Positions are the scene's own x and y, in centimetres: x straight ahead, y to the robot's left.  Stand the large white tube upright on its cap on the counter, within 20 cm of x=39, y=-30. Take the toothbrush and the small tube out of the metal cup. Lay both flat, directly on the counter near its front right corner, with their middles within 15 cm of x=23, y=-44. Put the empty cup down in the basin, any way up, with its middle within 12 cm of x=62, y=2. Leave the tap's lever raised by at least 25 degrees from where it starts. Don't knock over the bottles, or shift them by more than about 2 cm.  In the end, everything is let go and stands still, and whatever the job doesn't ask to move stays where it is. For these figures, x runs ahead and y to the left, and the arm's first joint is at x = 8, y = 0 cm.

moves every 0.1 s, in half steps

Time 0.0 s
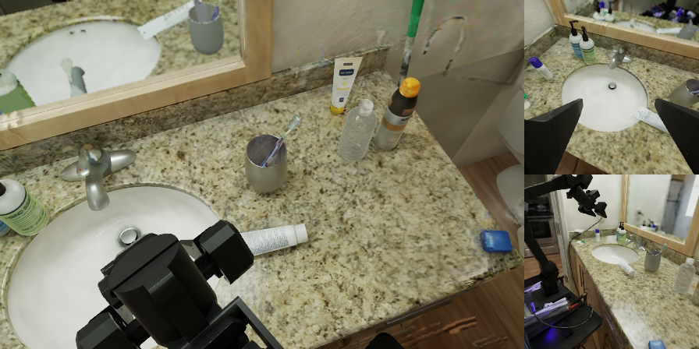C559 R465622289449564558574498567087

R507504510500502502495
R513510517500504506495
R518512521502506506500
R515510517502506506500
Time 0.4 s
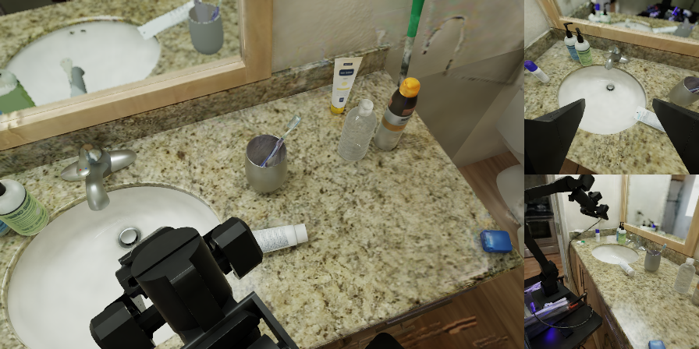C559 R467624292449562560577501564081

R515508519502504506491
R518510521500504506491
R518510521501506508500
R518510521503506508500
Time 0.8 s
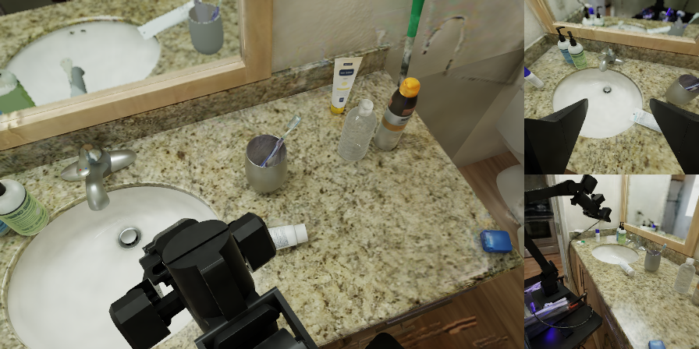C559 R470626296449560562579503562074

R518512521502506506500
R518510521502506506500
R518510521501506508500
R511508513500502506500
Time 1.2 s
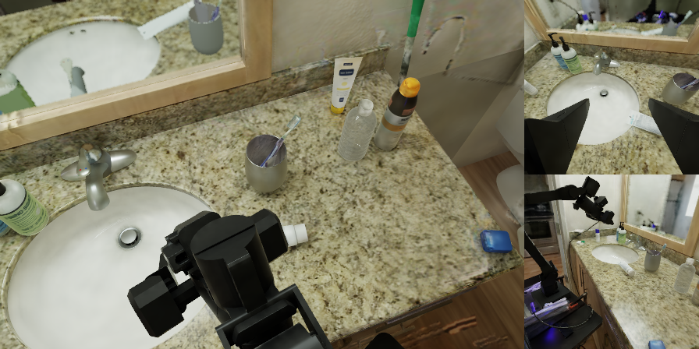C559 R474628300449556565581506558071

R513506515502504506493
R513508517502504506493
R516510521500506506500
R516512521500506506500
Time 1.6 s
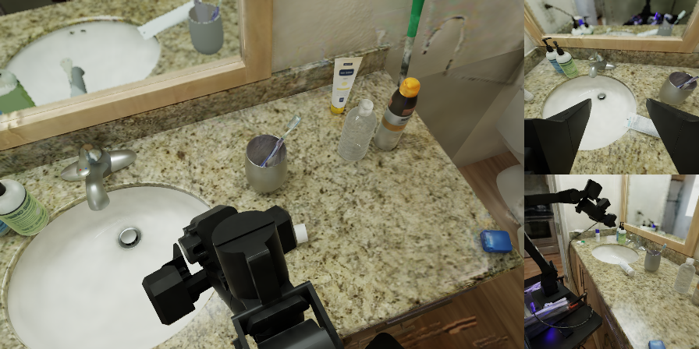C559 R477630304449554567583510555064

R516512521502506506500
R518510523503504508500
R518508523503504508500
R513508517500504506500
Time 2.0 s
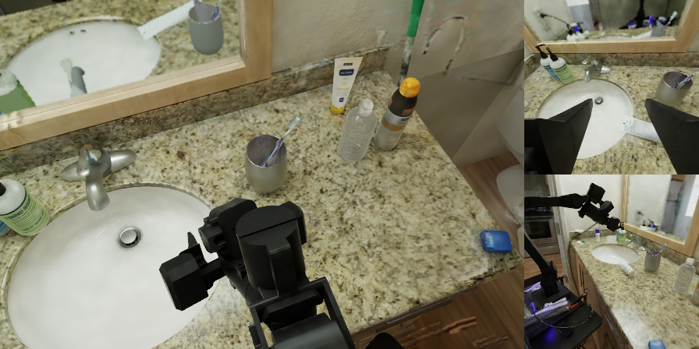C559 R480632308449550570584513552063

R511508515500504504493
R513510519500506506493
R516512521502506506500
R516512523503506508500
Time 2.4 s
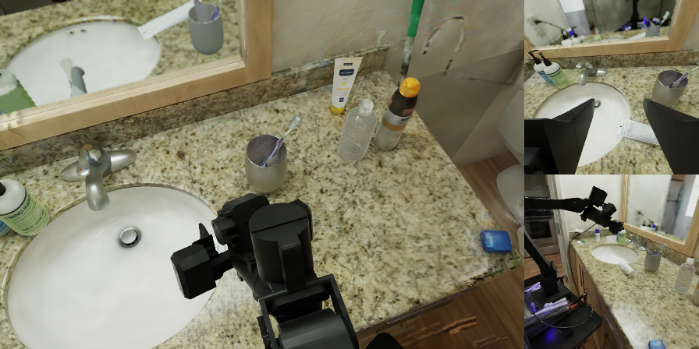C559 R483634312450548572586516549058

R516512523500506506500
R516510523500504506500
R516510523501504508500
R513510517502504506500
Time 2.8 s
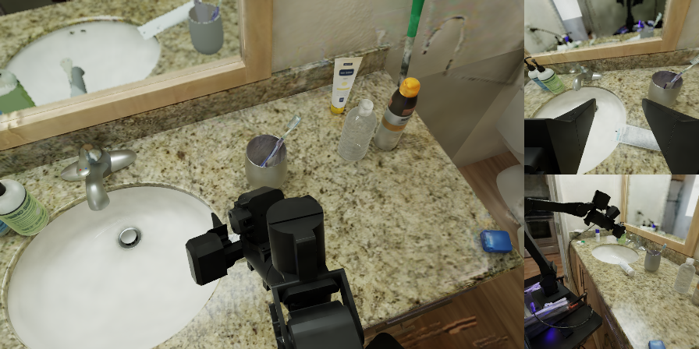C559 R486636316450545574587519546055

R511510517502506506494
R514510521500506506494
R516510523500506506500
R516510523500504506500
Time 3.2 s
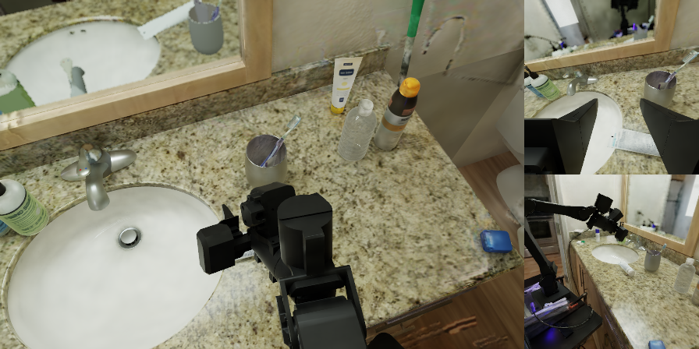C559 R489639321452542577588523542050

R516512523502504506500
R516512523503506508500
R516512523501506508500
R511508517500504506500
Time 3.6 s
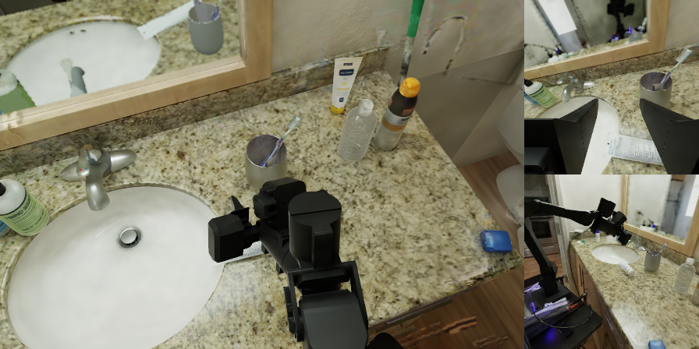C559 R492641325453539579588527539049

R513508519500504504495
R514510521502506506495
R516510523502506506500
R514510523500506506500
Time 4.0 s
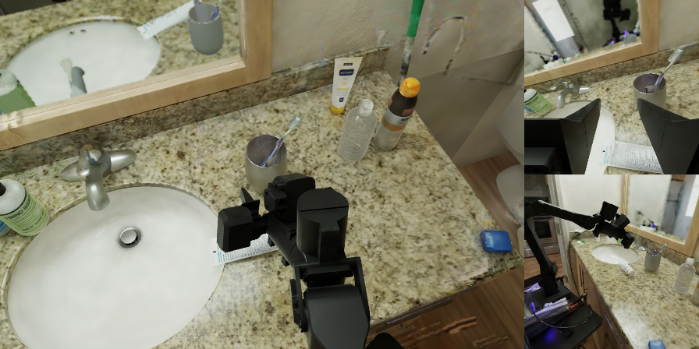C559 R495643329454536581588530536044

R514510523500504506500
R514512525503504508500
R514510523503506508500
R511510519500506506500
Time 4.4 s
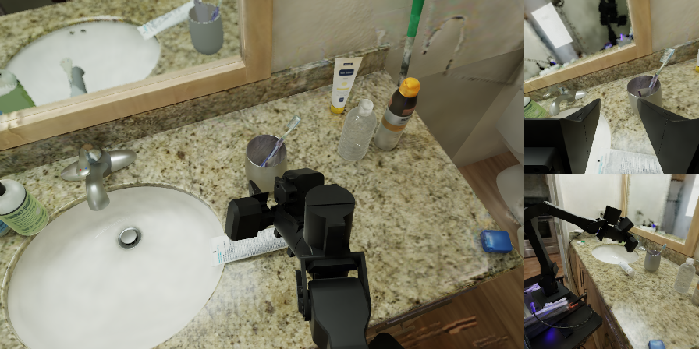C559 R498645334456533583588534533044

R511510519500504506495
R512510521500504506495
R516510523502506506500
R514512523502506506500
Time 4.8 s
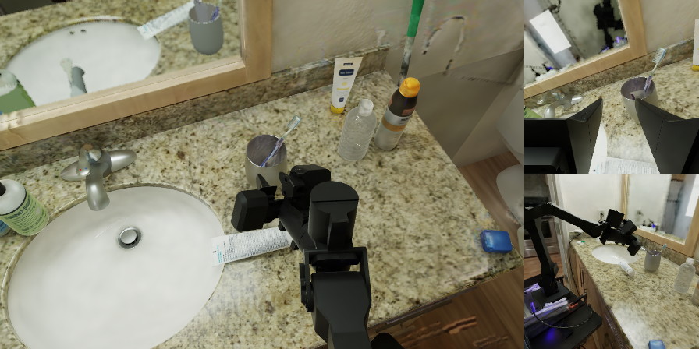C559 R500647338458531585588537530039

R514512525500506506500
R514512525501506508500
R514510523503506508500
R511508519502504506500
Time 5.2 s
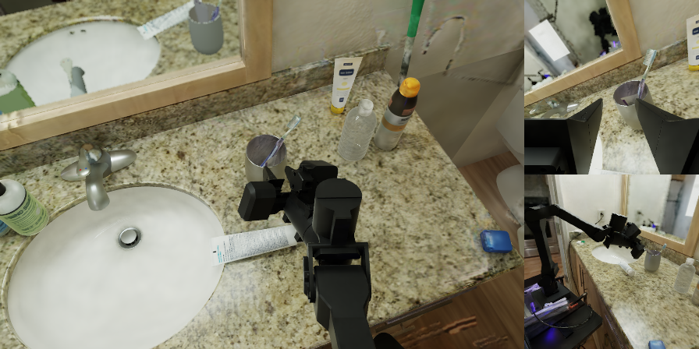C559 R503649342459528587587541527039

R511508519500504504500
R514510521500504506500
R514508523500506506500
R512508521502506506500
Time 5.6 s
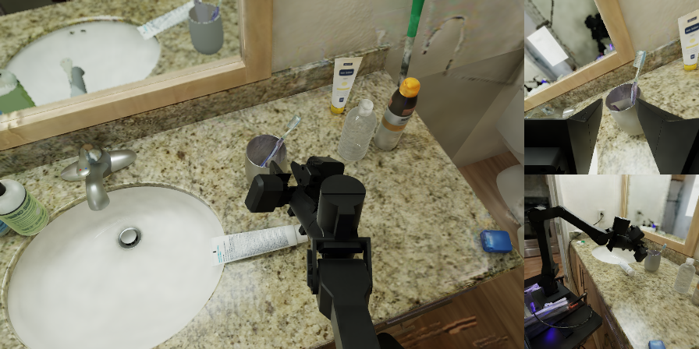C559 R506652347462526589586544524039

R510508519502504506500
R509506517502504504500
R509506515500504504500
R509504513
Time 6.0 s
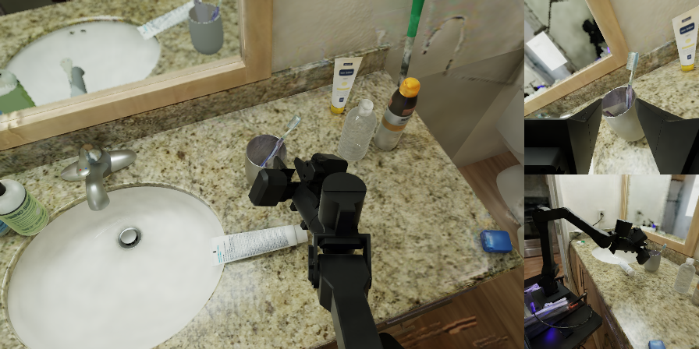C559 R508653350463525590586546522039

R507504514500502504500
R507502514
R503502508502502502500
R505502508502502502494
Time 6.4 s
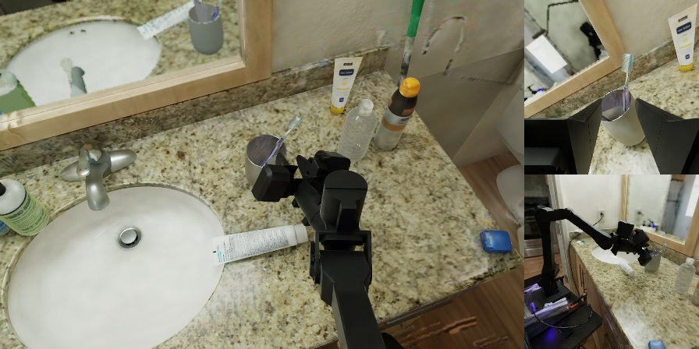C559 R509654352464523590585548521036

R505504508500502504494
R505502508
R505502508500502502500
R503502508
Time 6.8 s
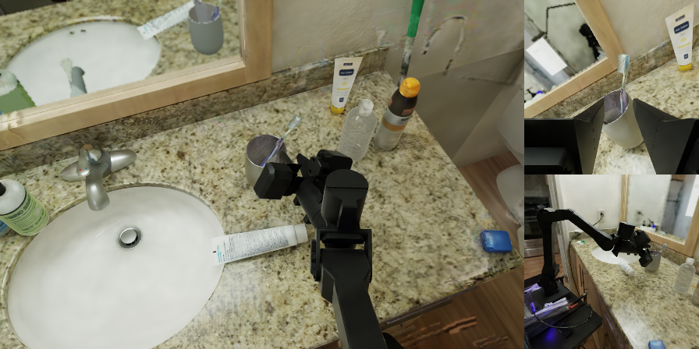C559 R510655353465523591585550520033

R505504508500502502500
R505500508
R505500508502502502500
R505502508
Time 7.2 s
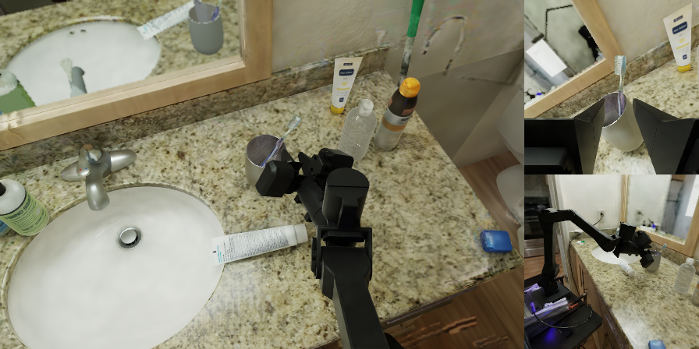C559 R510655355466522591584550520033

R503504508500502502500
R503504508500502502500
R503500508500502502500
R502500506
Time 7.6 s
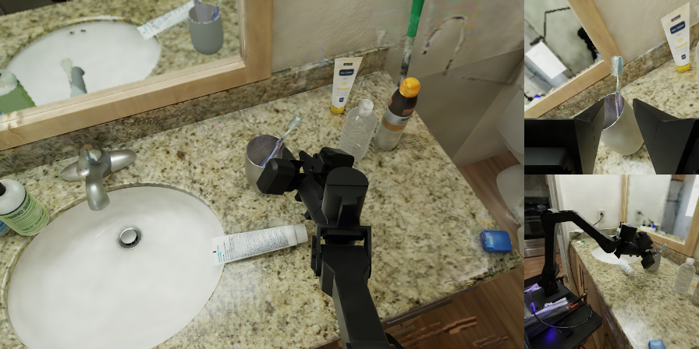C559 R511656356466522592584551519033

hold
hold
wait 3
R499500512
R494504523500502502500
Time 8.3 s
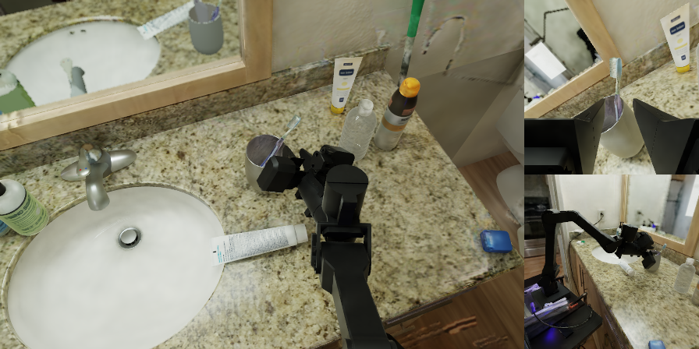C559 R511656358467522592584551518033

R490504527
R490504527502500502495
R492504529502500500495
R490504529
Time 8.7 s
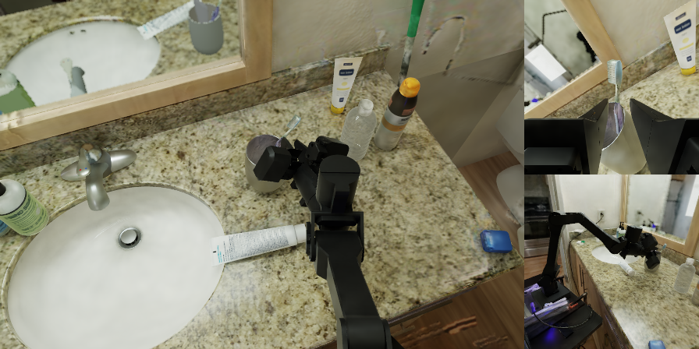C559 R509657364467521592584552518026

R490502525
R492504525500500500495
R492504527500500500495
R492504527
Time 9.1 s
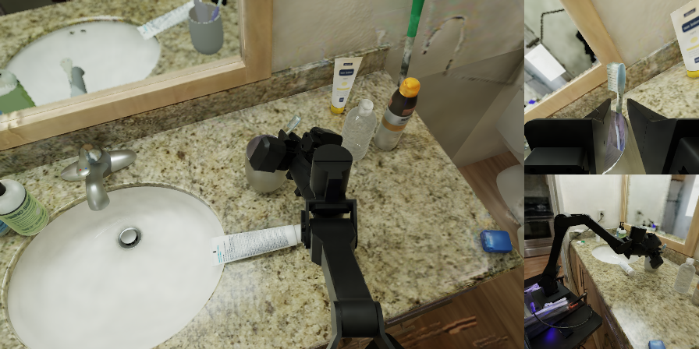C559 R508658368467521592584552518019

R495500514500500500491
R498500504500500500490
R500500500500500500494
R500500500500500500495
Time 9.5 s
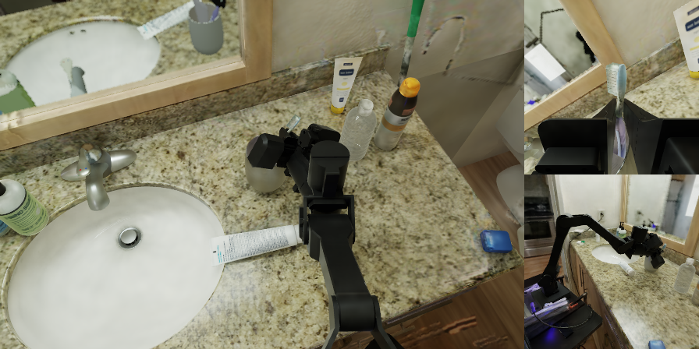C559 R507658370467521592584552518006

R500500500500500500495
hold
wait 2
R502480504500500500505
R503458508
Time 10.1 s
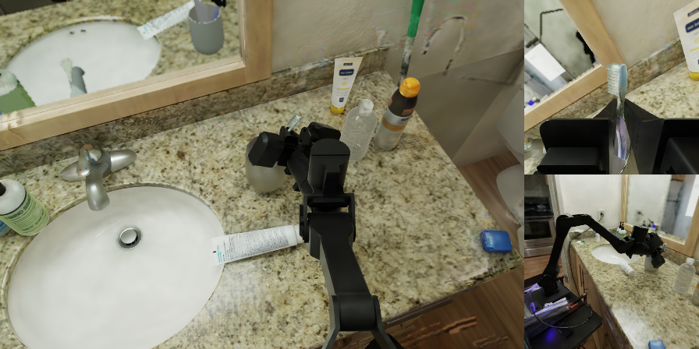C559 R507658370467521592584552518005

R511426507502504500500
R516406505502506500500
R522400504500508500500
R522398504500508502500
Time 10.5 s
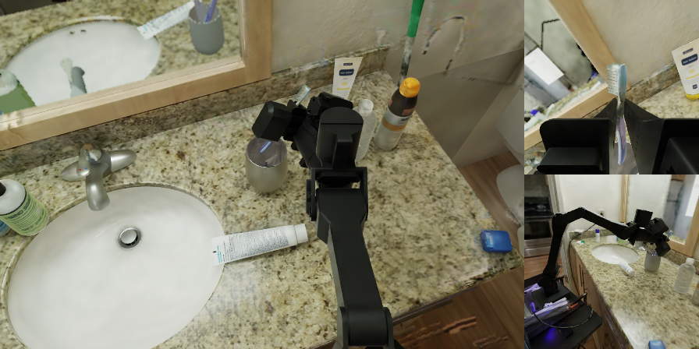C559 R511639372471521593584552515005

R518420503500506500500
R512438501500504500500
R508468501
R502488502
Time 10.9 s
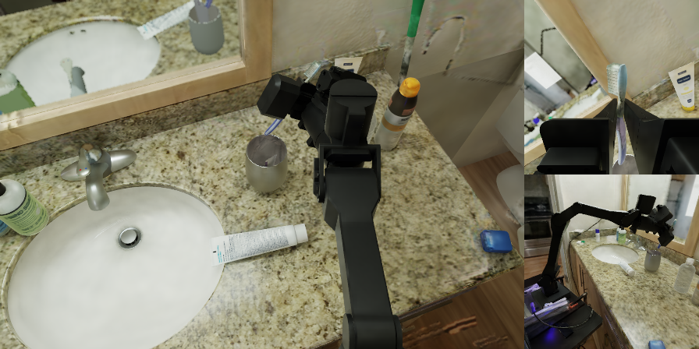C559 R513628373474521594585552512005

hold
hold
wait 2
R510502493496502502500
R521504486492504503500
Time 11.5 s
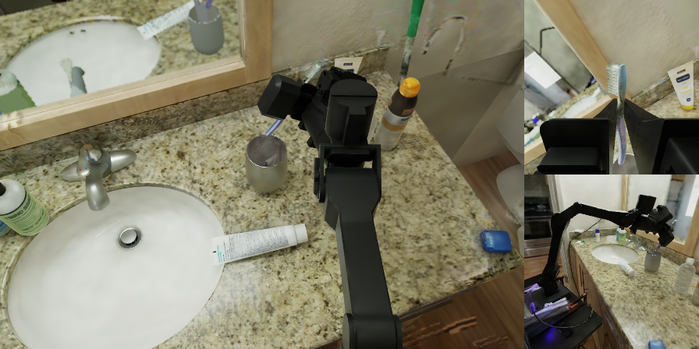C559 R513629373474521594585552512005

R527504484490504503500
R519502487492504503500
R519502487494504504500
R521504484492504505500
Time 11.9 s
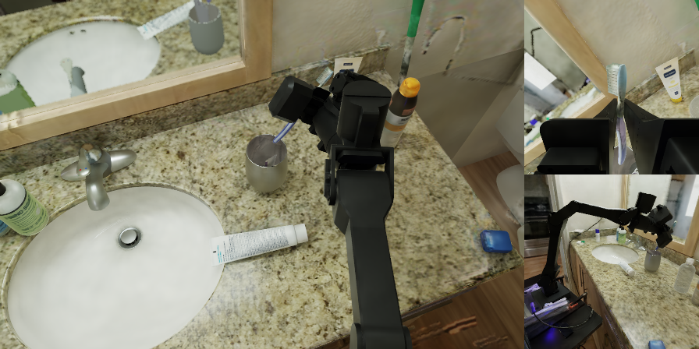C559 R519629370477527594584555505005

R525506482490502505500
R527506482490502503500
R523502482490504503500
R525502484490504503500
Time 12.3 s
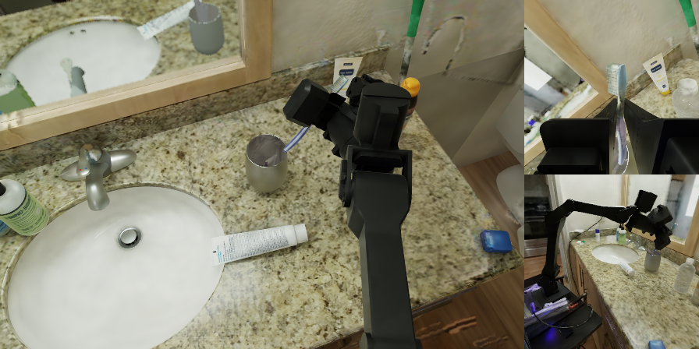C559 R524630367478532592582557500005

R521502486492504505500
R523504484492504505500
R523506482490504505500
R523508482490504503500
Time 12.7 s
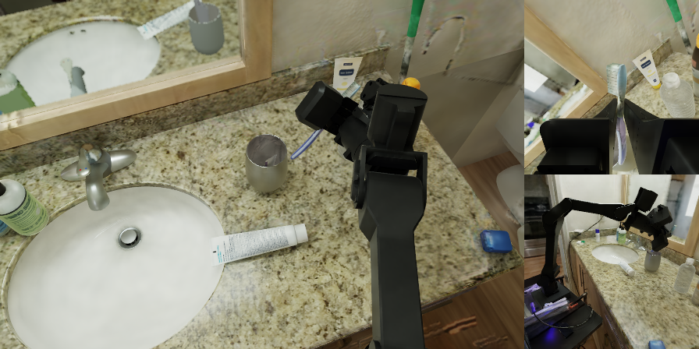C559 R529631363480538590580559493005

R525506484490504503500
R523506484490504503500
R525504482490504505500
R523506482490504505500
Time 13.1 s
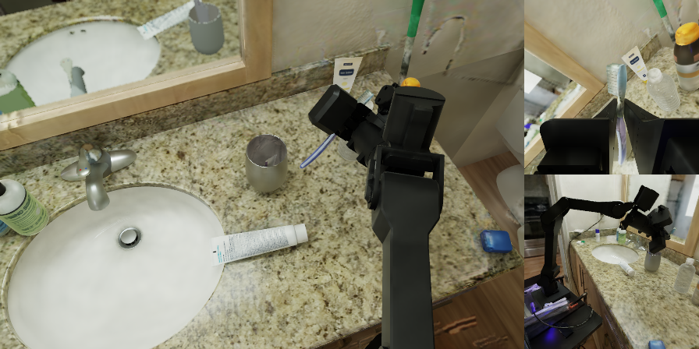C559 R533633360482543588579560487005

R521506484492502505500
R521510484490504503500
R523510482490504503500
R523510482490504505500
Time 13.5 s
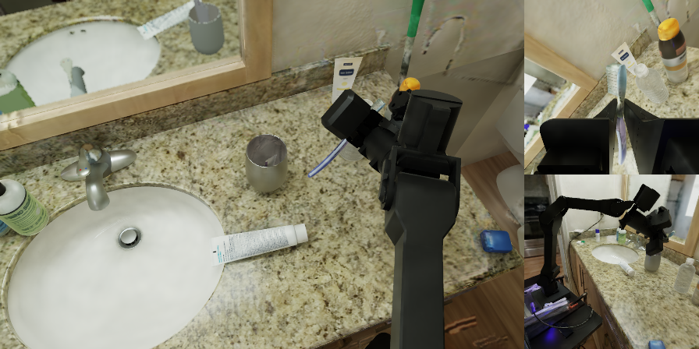C559 R538635356483549586577561480005

R525508482490504505500
R523506484490504503500
R519508485492504503500
R519512485492504505500
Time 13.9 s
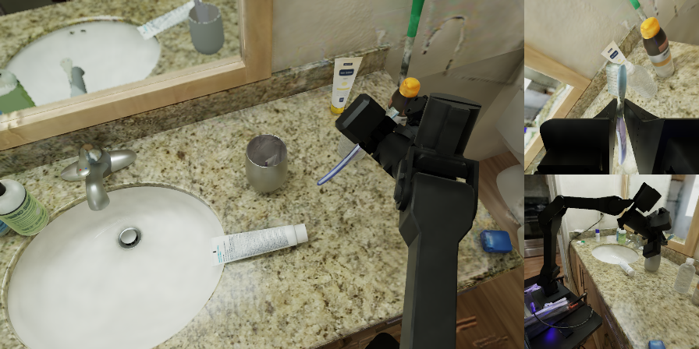C559 R542636353485554583574562474005

R521516484490504505500
R523512484490504505500
R521512484490504503500
R521514484488504503500
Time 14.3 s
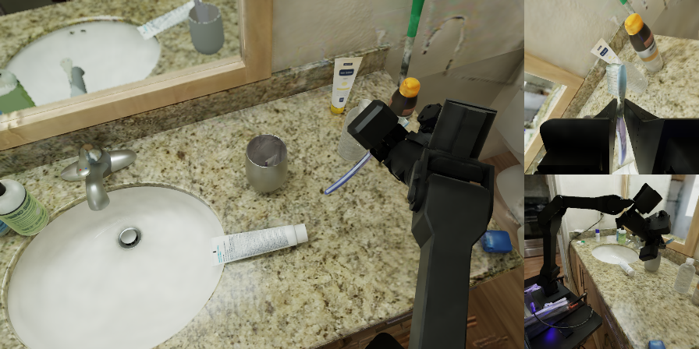C559 R547639350485559580572562468005

R521514482488504505500
R519512487492502505500
R517514487492502505500
R517514485490504503500
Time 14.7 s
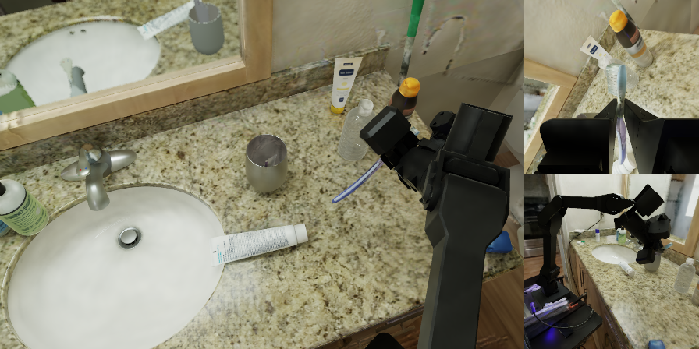C559 R551641346485563576569562462005

R519516485490504503500
R521516484490504503500
R519518485490504505500
R519518485490504505500
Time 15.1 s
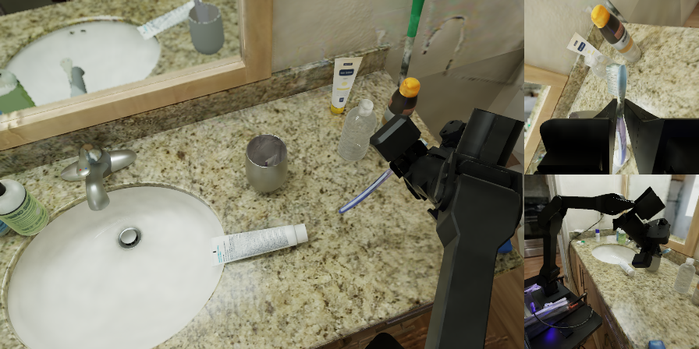C559 R554644343486568572566560456005

R515516487490504503500
R515516487490504503500
R515518487490504505500
R517520487490504505500
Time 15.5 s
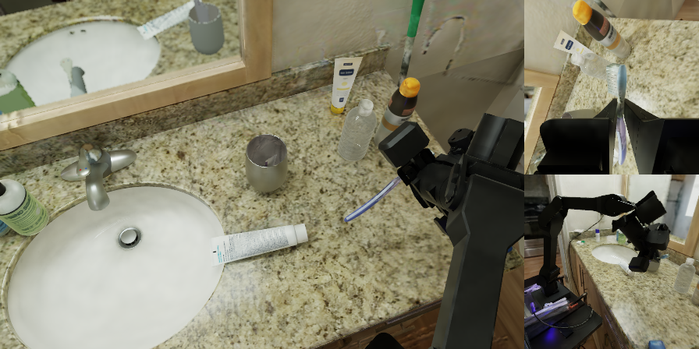C559 R558648340486573567563559449005

R517522485490504503500
R517520485490504503500
R517522485490504505500
R515520487492504505500
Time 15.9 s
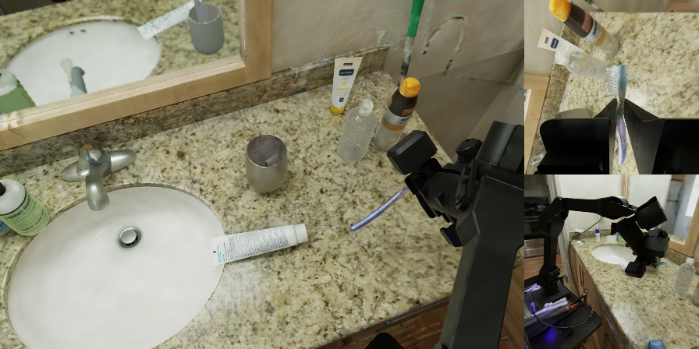C559 R560651338486576563561557444005

R515520487492504503500
R513522487490504503500
R513524487490504505500
R515522487490504505500
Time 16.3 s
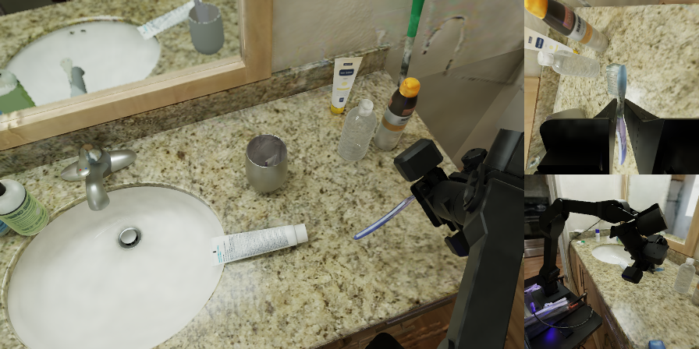C559 R564656334486580558557555439005

R515522487490504503500
R513524487490504503500
R513524485490504505500
R509516491494502502500
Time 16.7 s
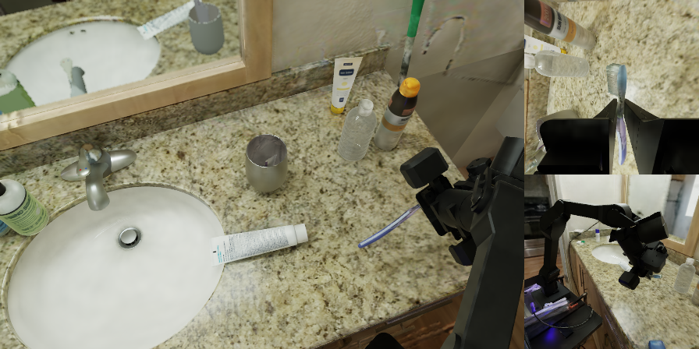C559 R566660332486583553554552434005

R509516491494502502500
R509520489492502503500
R511524487490504505500
R515524487490504505500
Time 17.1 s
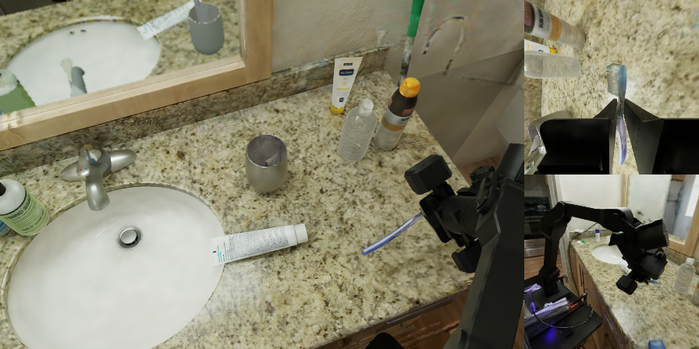C559 R568664330485586549552549430005

R515524487490504503500
R513524487490504503500
R513524487490504503500
R507518491494502502500
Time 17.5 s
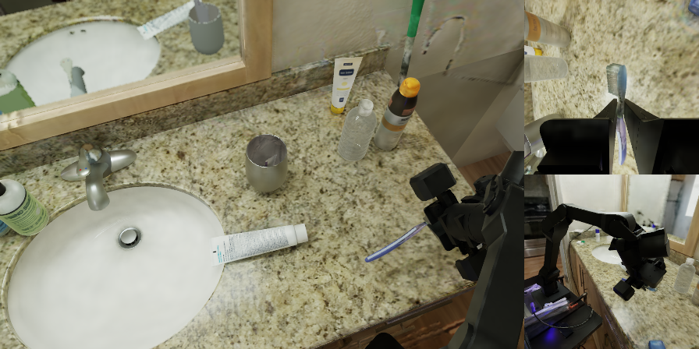C559 R571669327484588544549546426005

R509518491494502502500
R511520489492504505500
R513522487490504505500
R515524487490504503500
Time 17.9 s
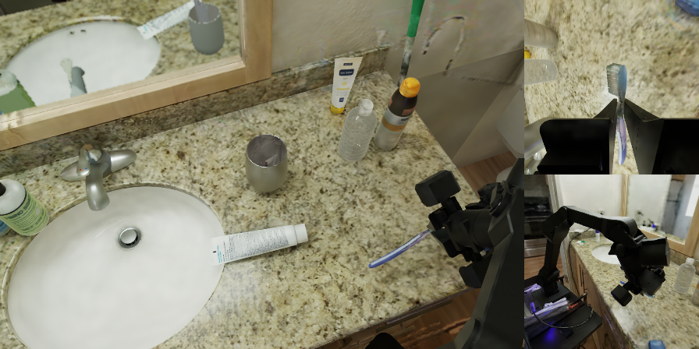C559 R573672325483590541546544423005

R513524487492504503500
R513524487490504505500
R511524487490504505500
R509516489494504502500
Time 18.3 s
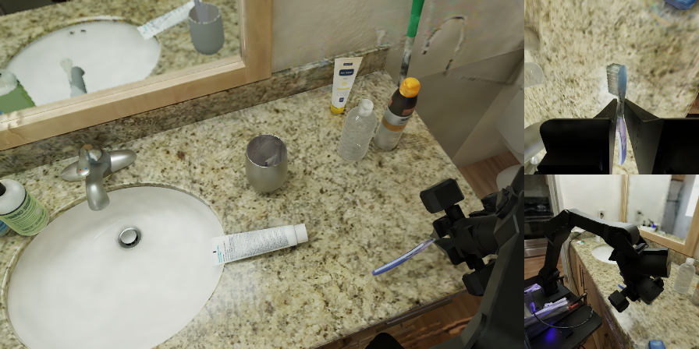C559 R576677322482592535543539418005

R508516493494502502500
R506520496492502503500
R506520496492502503500
R506518494494504502500
